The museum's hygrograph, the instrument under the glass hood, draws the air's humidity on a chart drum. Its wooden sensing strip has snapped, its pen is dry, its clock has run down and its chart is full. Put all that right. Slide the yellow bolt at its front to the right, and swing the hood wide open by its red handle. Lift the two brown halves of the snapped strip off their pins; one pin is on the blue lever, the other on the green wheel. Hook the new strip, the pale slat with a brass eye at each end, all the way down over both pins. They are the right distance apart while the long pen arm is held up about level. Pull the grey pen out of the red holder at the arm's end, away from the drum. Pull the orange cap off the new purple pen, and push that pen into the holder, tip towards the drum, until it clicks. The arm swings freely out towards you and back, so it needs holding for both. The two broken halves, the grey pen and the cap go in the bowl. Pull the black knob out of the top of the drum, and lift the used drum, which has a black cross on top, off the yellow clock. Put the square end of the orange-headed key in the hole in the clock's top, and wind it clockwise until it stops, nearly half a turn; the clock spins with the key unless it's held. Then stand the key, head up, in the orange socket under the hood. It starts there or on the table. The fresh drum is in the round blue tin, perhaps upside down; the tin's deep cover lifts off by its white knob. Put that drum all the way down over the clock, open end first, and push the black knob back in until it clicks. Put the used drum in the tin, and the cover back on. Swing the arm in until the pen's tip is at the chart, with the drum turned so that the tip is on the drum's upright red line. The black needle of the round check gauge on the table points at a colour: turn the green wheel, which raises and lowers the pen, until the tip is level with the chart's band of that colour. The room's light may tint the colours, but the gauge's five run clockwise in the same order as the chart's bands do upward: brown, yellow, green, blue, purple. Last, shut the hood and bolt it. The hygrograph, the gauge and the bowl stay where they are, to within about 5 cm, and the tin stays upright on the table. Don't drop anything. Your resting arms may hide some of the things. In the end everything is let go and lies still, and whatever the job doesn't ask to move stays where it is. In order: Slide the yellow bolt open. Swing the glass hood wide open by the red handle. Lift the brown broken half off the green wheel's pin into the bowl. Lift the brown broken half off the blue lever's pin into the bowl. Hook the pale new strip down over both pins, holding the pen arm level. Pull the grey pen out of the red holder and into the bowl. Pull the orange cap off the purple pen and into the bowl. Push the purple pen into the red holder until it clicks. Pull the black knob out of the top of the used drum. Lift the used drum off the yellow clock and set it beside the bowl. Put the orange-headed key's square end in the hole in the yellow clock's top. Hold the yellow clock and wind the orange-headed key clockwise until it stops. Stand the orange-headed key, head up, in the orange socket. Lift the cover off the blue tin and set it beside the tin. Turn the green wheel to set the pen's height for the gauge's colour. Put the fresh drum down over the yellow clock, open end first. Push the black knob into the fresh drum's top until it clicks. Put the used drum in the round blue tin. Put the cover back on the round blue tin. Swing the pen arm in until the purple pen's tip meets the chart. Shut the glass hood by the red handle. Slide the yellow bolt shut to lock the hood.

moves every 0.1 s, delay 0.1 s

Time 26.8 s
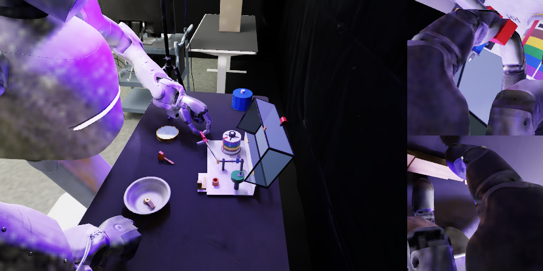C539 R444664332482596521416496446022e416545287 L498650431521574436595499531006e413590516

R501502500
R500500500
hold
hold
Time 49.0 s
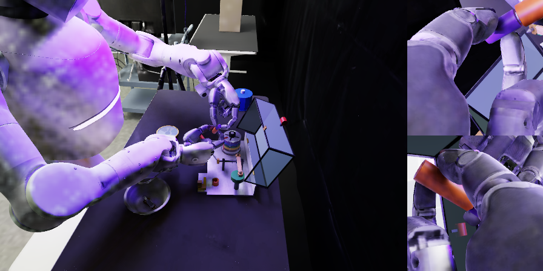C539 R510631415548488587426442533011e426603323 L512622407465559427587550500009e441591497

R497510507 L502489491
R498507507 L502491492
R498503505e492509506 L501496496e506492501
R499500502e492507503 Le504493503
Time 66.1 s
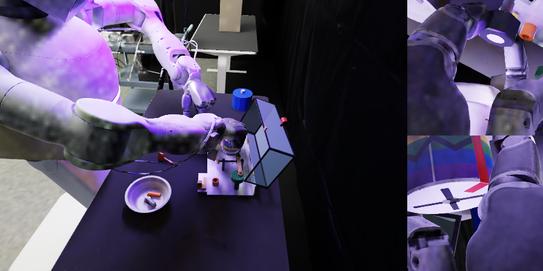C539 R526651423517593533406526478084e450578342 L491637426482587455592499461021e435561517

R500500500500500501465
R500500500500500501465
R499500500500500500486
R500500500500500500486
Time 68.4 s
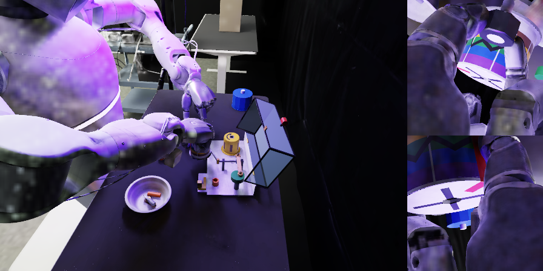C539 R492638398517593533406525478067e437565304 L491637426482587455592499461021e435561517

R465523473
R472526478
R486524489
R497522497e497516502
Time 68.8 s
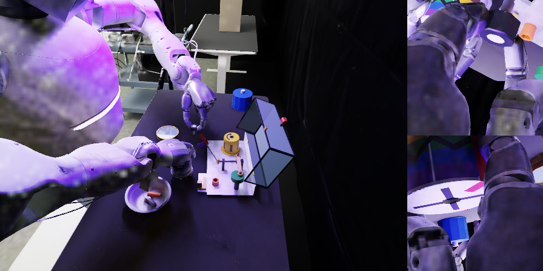C539 R481649389517593533406525478067e429568298 L491637426482587455592499461021e435561517

R499515501e497514502
R499509500
R500503500
hold
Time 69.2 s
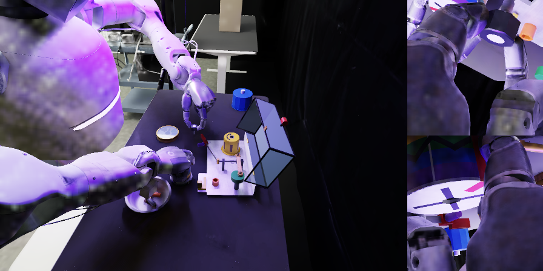C539 R480653389517593533406525478067e428571298 L491637426482587455592499461021e435561517

hold
hold
R500500501500500500518
R500500501500500500518
R500500500500500500510
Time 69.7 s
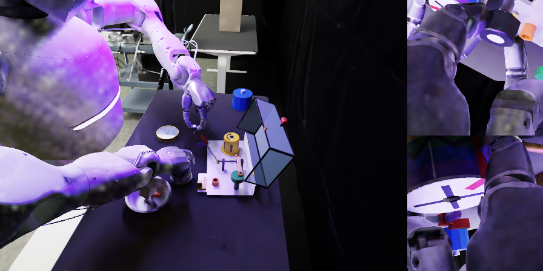C539 R480653389517593533406525478079e429572298 L491637426482587455592499461021e435561517

hold
hold
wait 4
R500484500 L492501488
R500468500 L484502477
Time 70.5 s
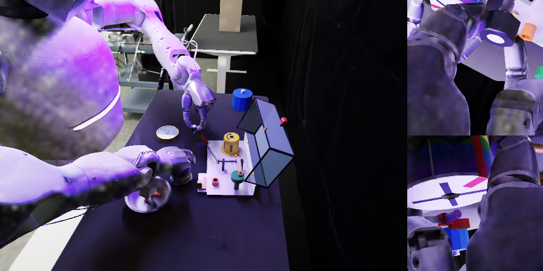C539 R480651389517593533406525478080e429570299 L489637424482588455592499461021e437562517

R525469510503501505500 L475503465499499501490
R548475521507501509500 L469504456
R557485529509500510500 L470504458
R561496530509501512500 L474503463
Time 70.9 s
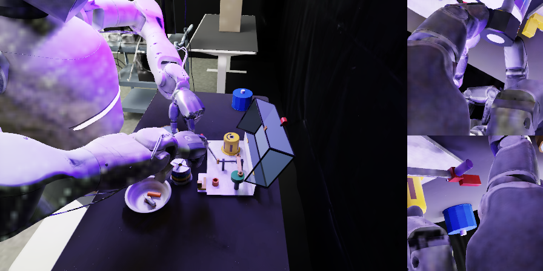C539 R498640397507591541403516481080e435568305 L478638407482587454592500462021e441566512

R556500530508501512500 L482503473
R552500529508501510500 L487502482
R537500521506500507500 L494501491
R523500515504500505500 L499500498
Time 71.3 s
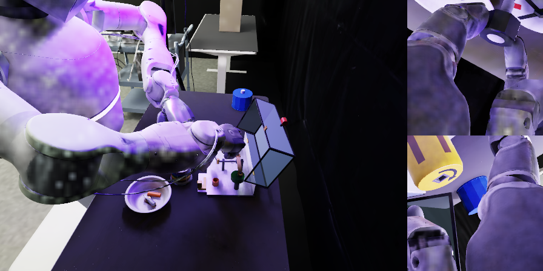C539 R519640408494586551401503484080e446572321 L472639398481587454592500461021e445569508

R511500508502500503500
R501500503
hold
hold
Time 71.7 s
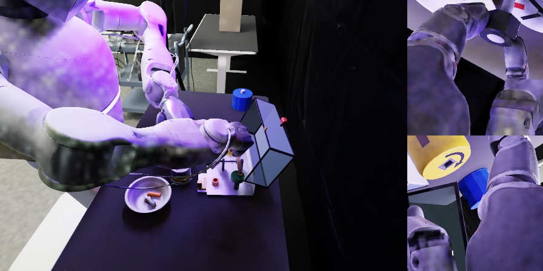C539 R522640409492585552401500484080e448573326 L472639399481587454592499462021e446569507

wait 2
L509500494
L519500488
L519500486
L517500487501500500490
L509503492
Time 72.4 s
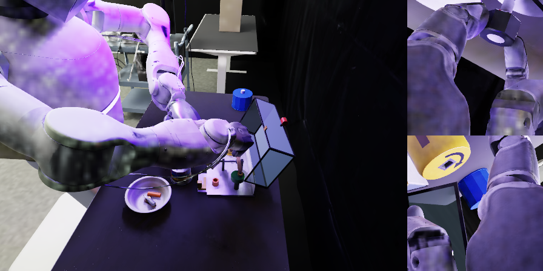C539 R522640409492585552401500484080e448573326 L480639394482587455593500462021e449570503

L502506497
L500511500
L500515500
L499516500
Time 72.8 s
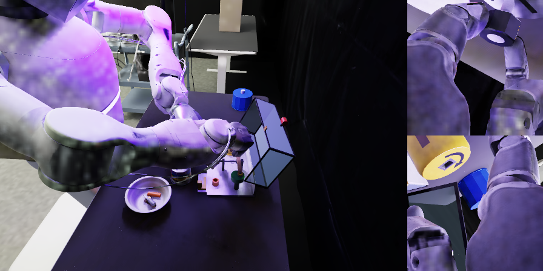C539 R522640409492585552401500484080e448573326 L481644393482587455593500462021e450572501

L499516499
L499509499
L499502499
hold
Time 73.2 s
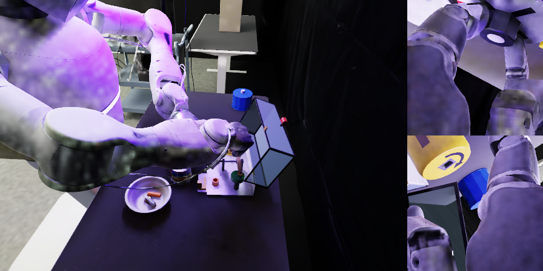C539 R522640409492585552401500484080e448573326 L481648393482587455593500462021e450574499

hold
L500500500500500500518
L500500500500500500519
L500500500500500500511
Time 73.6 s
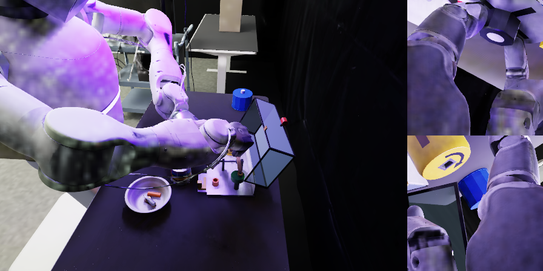C539 R522640409492585552401500484080e448573326 L481648393482587455593500462032e450574499

hold
hold
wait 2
L500488500
L500476500
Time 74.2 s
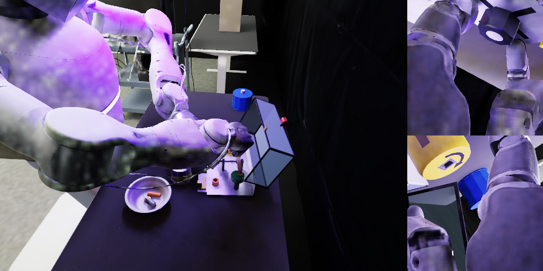C539 R522640409492585552401500484080e448573326 L480646393482587455593500462034e451573500

L498484503501512496500
L495496506502523491500
L494500507503526490500
L494500507503528490500
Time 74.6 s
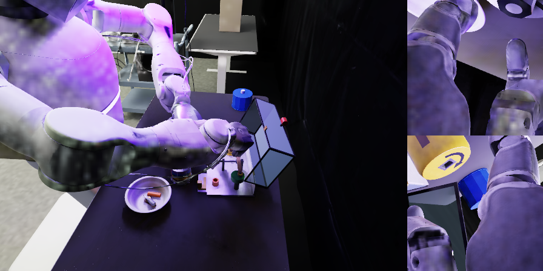C539 R522640409492585552401500484080e448573326 L479642395479590463578492438034e452568501

L493499506502529489500
L493499506502529489500
L494500507503529489500
L494500507503528489500
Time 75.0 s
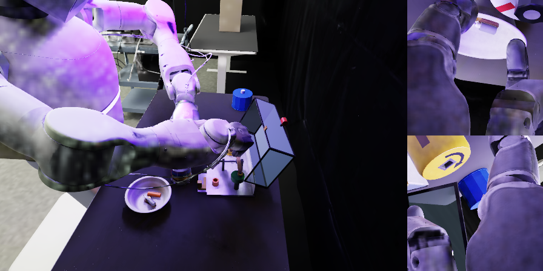C539 R522640409492585552401500484080e448573326 L476642398481595476540485410034e455564498

L493501508502528489500
L493502510502529489500
L494505514502529489500e512481484
L495508517503529489500e516467477
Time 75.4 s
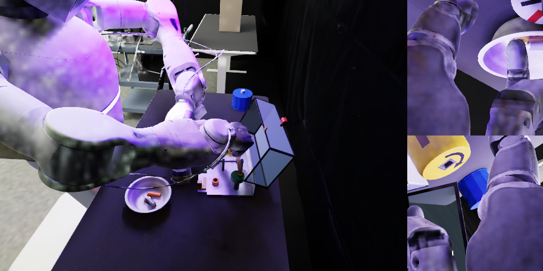C539 R522640409492585552401500484080e448573326 L473643402489598485495485401034e459559493

L497514526503525490500
L497519534502521492500
L498516528501514495500e505484489
L500511519501508497500
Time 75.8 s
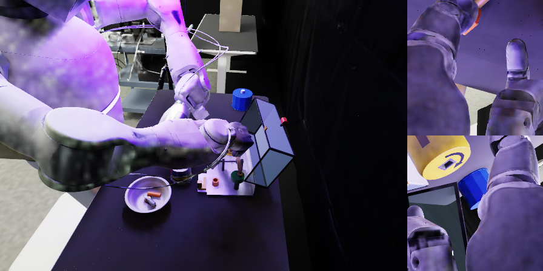C539 R522640409492585552401500484080e448573326 L471650414497600491463490408034e463550487

L501506509500504498500
L500502502
Le501497497
Le501497497
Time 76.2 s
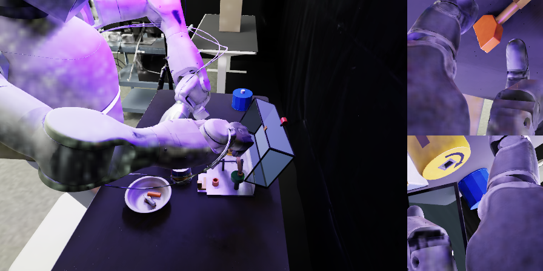C539 R522640409492585552401500484080e448573326 L471651417498600491459491409034e463549486

hold
hold
hold
hold
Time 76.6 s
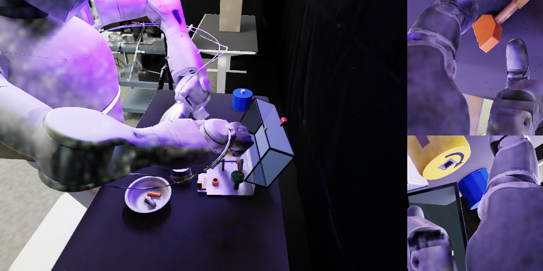C539 R522640409492585552401500484080e448573326 L471651417499600491460491409034e463548485

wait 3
L490501497500499500491
L480502495500498501491
L475503495501498501500e502489492
L472503495501498500500e504486488
L485513497
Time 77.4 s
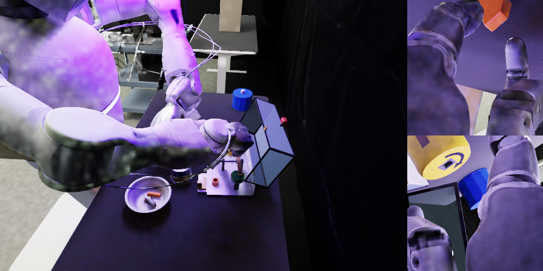C539 R522640409492585552401500484080e448573326 L461652414498600492463491408027e464547483

L497524500
L499522500e506509483
L499516500e505503482
L500507499
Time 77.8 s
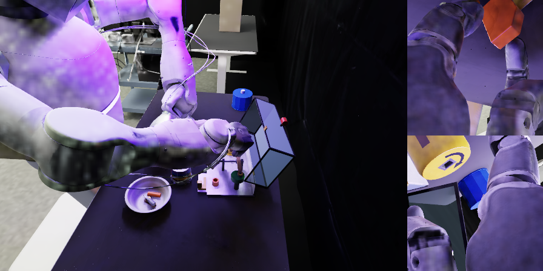C539 R522640409492585552401500484080e448573326 L460661414498600492463492408027e466549478

hold
hold
hold
L500500500499500500474
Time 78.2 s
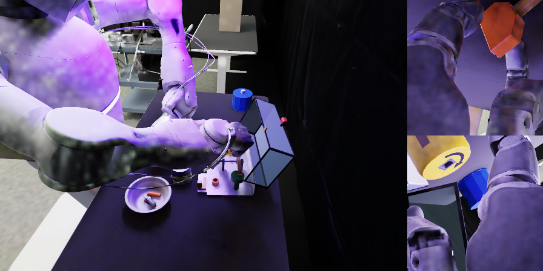C539 R522640409492585552401500484080e448573326 L460661414498600492463492408027e466549477

L500500500499500500474
L500500500500500500495
L500500500500500500495
L500500500500500500495
